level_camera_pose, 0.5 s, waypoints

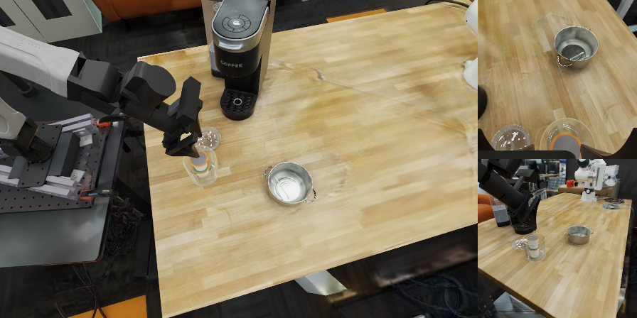R -110 517 302, 71 71 -3, -5 1 -100, 58. Camera 664, 0 89 45, 100 1 0
R472629326571571497495501400058

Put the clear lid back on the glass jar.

R470632348564576510515500401058
